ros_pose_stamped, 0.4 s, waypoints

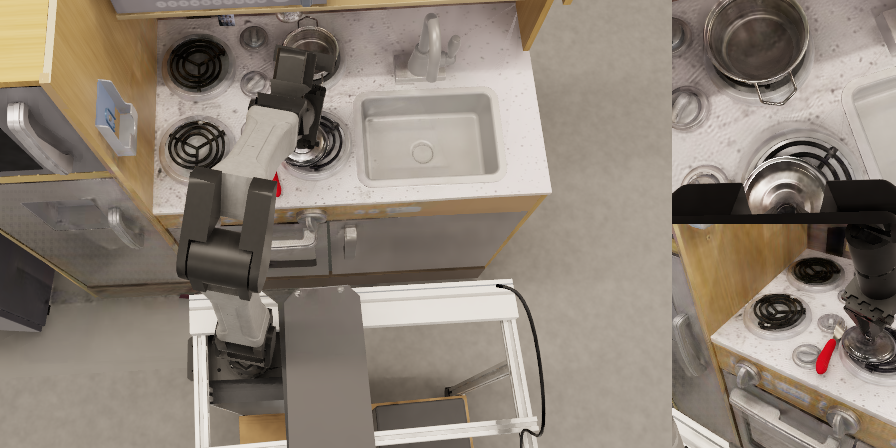R 357 -93 46, 46 -13 -88, -28 -96 0, 15. Camera -141 -126 1128, 30 -2 -95, -6 -100 0
pose: {position: {x: 0.3566, y: -0.0934, z: 0.0458}, orientation: {x: 0.960, y: -0.135, z: 0.244, w: 0.035}}
gripper: {position: 0.0145}

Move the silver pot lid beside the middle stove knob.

pose: {position: {x: 0.3612, y: -0.0869, z: 0.0697}, orientation: {x: 0.957, y: -0.128, z: 0.260, w: 0.035}}
gripper: {position: 0.0000}
